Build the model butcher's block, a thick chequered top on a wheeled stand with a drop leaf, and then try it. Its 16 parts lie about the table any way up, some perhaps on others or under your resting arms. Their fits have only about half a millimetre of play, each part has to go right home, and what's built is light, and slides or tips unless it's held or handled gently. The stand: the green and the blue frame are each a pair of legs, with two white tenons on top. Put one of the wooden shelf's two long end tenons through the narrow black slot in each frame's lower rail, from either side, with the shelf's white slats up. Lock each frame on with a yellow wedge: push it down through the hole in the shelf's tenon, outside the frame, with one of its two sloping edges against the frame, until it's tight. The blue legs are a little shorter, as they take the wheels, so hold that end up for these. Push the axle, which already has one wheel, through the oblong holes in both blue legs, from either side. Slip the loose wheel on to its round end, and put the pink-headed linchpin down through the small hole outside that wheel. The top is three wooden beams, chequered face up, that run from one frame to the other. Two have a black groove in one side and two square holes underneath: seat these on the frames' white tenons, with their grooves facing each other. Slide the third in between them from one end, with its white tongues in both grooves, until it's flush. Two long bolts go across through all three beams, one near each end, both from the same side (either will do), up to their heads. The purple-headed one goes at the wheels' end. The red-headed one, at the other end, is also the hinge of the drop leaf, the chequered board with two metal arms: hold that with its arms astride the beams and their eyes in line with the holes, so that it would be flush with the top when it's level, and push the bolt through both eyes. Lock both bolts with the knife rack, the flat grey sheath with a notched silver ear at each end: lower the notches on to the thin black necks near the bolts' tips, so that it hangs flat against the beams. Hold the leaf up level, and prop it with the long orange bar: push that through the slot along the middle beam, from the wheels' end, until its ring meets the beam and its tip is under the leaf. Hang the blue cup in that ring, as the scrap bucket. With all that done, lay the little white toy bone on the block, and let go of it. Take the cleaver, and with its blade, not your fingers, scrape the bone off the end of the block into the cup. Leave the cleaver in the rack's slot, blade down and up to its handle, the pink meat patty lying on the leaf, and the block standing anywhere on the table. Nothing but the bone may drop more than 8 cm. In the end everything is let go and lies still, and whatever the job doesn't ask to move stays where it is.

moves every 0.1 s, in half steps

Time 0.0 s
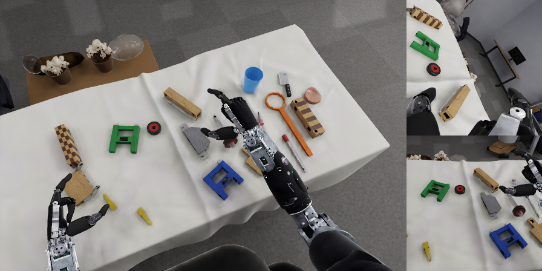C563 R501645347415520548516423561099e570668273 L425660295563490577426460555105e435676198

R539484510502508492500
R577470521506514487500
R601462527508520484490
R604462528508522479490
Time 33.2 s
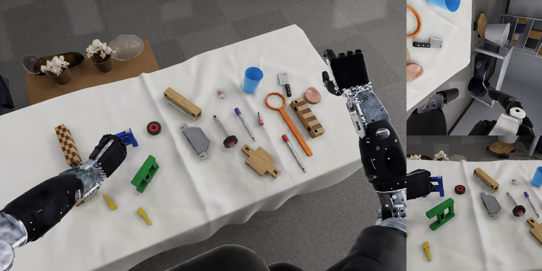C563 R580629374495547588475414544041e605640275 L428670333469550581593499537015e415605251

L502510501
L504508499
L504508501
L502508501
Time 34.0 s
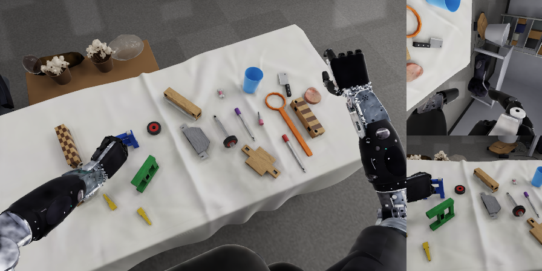C563 R580629374495547588475414544041e605640275 L428672333469550581593499537015e416607252

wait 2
L502502501500502500522
L502500501500502500522
L500500500500500500511
L500500500500500500505
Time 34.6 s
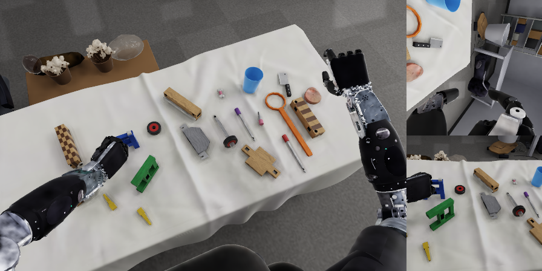C563 R580629374495547588475414544041e605640275 L428673333469550581593499536024e416607252

hold
hold
hold
L504502493
L507504483
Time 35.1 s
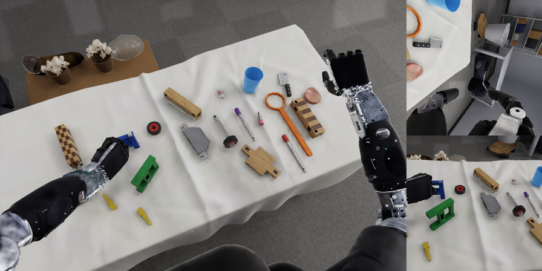C563 R580629374495547588475414544041e605640275 L429673333469550581593499536024e416607252

L515510460
L520514441
L512510462
L503502490e490504491
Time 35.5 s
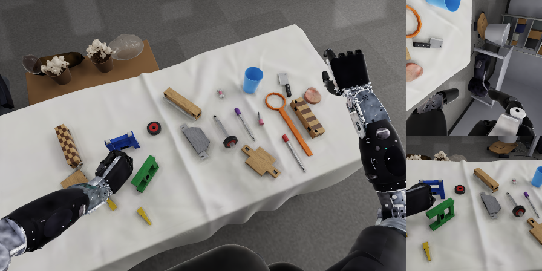C563 R580629374495547588475414544041e605640275 L432675324470550581593499536025e414605250

Le493506494
hold
hold
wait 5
R482518481498488493500
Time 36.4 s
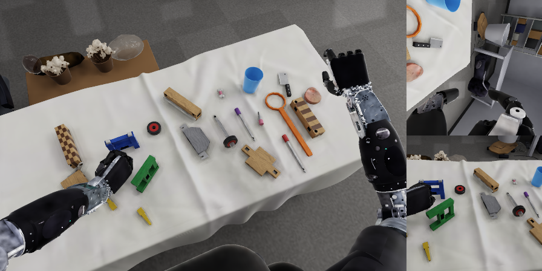C563 R580629374495547588475414544041e605640275 L432675324469550581593499536025e413606249

R467536462494474484500
R462544455492464477507
R464542455491460473507
R464542455489454470508
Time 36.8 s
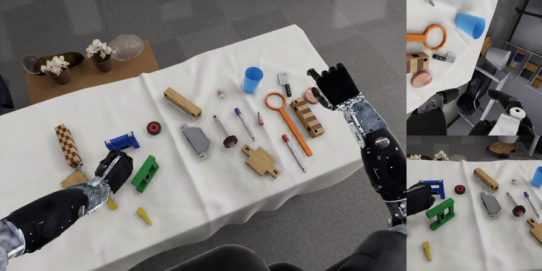C563 R571638364479554581448424538042e609638271 L432675324469550581593499536025e413606249

R464542457488450468508
R466542458489448464511
R466542458489446462509
R466542458487444461512
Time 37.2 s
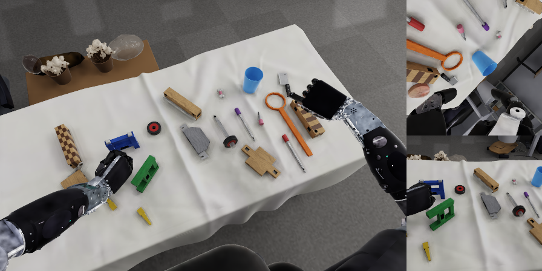C563 R563647355465569564418445515052e612631271 L432675324469550581593499536025e413606249

R465538460487444463510
R465538462489444464512
R463538461489442462510e490458537
R461536459489444464512e487458540
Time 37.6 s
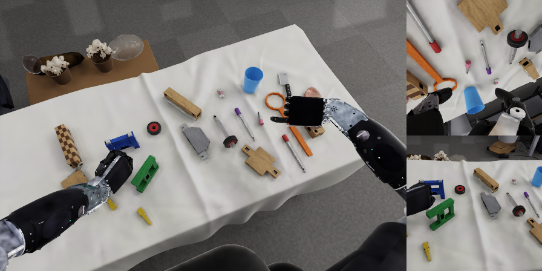C563 R555656345464584540407469480064e610624278 L432675324469550581593499536025e413606249

R465534460489444462510
R461538461488446466511
R462536463490450468509
R464534464494454469510
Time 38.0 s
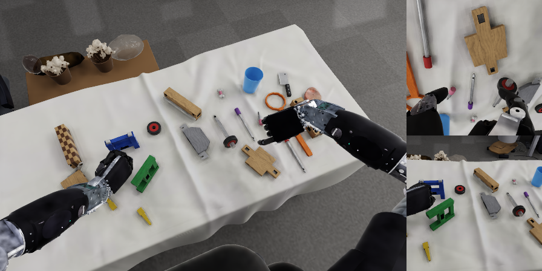C563 R547664337472594521415486450073e606616286 L432675324469550581593499536025e413606249

R462532463495458472508
R464536466495466478507
R466540470494470482506
R478542482496482491500
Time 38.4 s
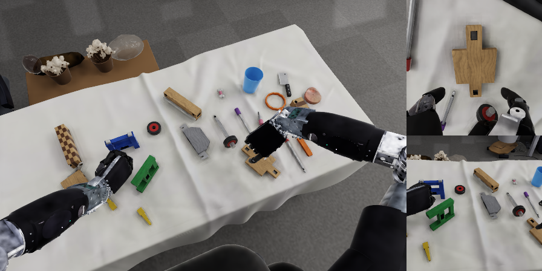C563 R540674329485598511430498428080e597611295 L432675324469550581593499536025e413606249

R490536497
R498520499e490494508
R501508498e492488506
R501498502
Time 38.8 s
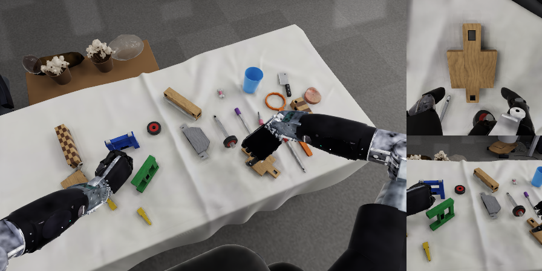C563 R539677329486598511431498427081e595611297 L432675324469550581593499536025e413606249

hold
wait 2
R499512502
R499522502
R498524499499500498500
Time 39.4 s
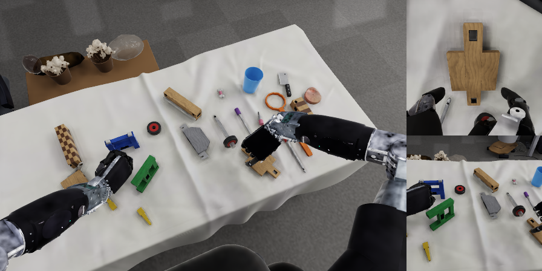C563 R539680329486598511431498428081e594612297 L432675324469550581593499536025e413606249

R500520500e485490510
R500516500e484484512
R499504504
R498506501
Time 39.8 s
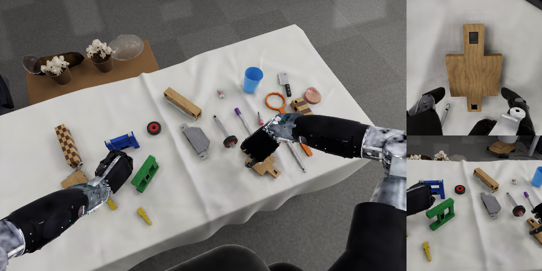C563 R539682330486598511431499428081e592611299 L432675324469550581593499536025e413606249

R498510499
R498512499
R500512500e487488509
R501508498500500500496e487482509
